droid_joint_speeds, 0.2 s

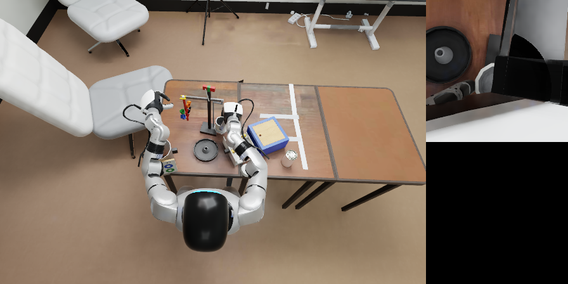R joints -53 -21 54 29 -21 44 25, 481 -46 104, 5 43 -90, 100 -8 2, 59, tips -20 98 174, -21 171 178, -20 111 95, -39 113 88, -57 125 83. L joints -44 32 -14 12 30 62 -33, 495 195 227, 47 -61 -64, 81 58 5, 19, tips 5 119 168, 5 150 170, 13 112 98, 34 115 95, 53 125 92. Camera -173 -20 1067, 49 1 -87, 4 -100 0

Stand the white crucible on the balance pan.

[-0.07, 0.11, 0.06, 0.23, -0.01, -0.07, 0.01, 0.56, 0.000, 0.000, 0.000, 0.000, 0.000, 0.000, 0.000, 0.000, 0.000, 0.000, 0.000, 0.000, 0.000, 0.000, 0.000, 0.00, 0.00, 0.00, 0.00, 0.00, 0.00, 0.00, 0.75, 0.000, 0.000, 0.000, 0.000, 0.000, 0.000, 0.000, 0.000, 0.000, 0.000, 0.000, 0.000, 0.000, 0.000, 0.000]
